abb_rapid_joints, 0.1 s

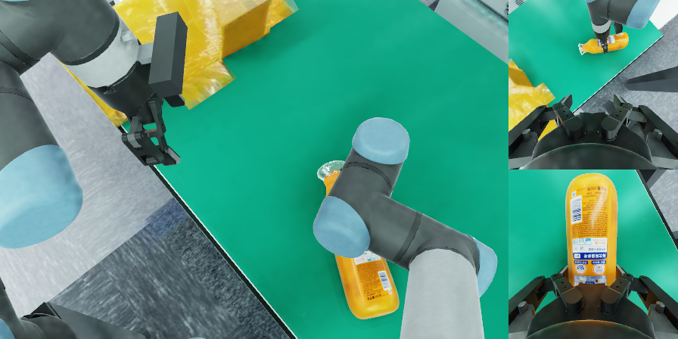R joints -165 -55 96 -121 -98 140, 546 5 15, -13 -18 -97, -83 55 1, 85. L joints -191 -113 121 -112 -101 33, 387 267 308, 20 -22 -95, -71 -71 2, 85. Camera 249 -26 841, 30 30 -91, 71 -71 0
T_ROB_R: MoveAbsJ [-164.6,-54.6,96.0,-121.2,-98.1,139.9], vmax, fine, tool0;
T_ROB_R: g_MoveTo 84.8;
T_ROB_L: MoveAbsJ [-190.8,-113.0,121.3,-112.2,-100.7,32.9], vmax, fine, tool0;
T_ROB_L: g_MoveTo 85.0;

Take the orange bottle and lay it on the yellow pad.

T_ROB_R: MoveAbsJ [-164.8,-55.1,96.7,-121.7,-98.3,139.7], vmax, fine, tool0;
T_ROB_R: g_MoveTo 45.0;
